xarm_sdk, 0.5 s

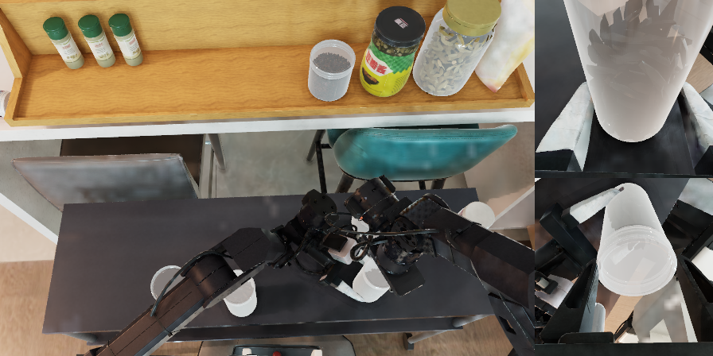R 217 -182 -11, 0 -1 -100, -89 -45 0, 62. L 219 -177 -120, -56 -80 -21, -82 57 -2, 60. Camera 6 15 776, 45 1 -89, 2 -100 -1
right.set_servo_cartesian([216.7, -181.7, -10.7, 179.9, -0.5, -63.1])
right.set_gripper_position(523)
left.set_servo_cartesian([219.5, -176.8, -120.0, -174.5, -77.8, -130.3])
left.set_gripper_position(506)

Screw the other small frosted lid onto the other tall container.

right.set_servo_cartesian([216.8, -181.9, -10.5, 179.9, -0.3, -63.7])
right.set_gripper_position(648)
left.set_servo_cartesian([218.9, -176.7, -121.5, -175.4, -77.7, -129.1])
left.set_gripper_position(609)
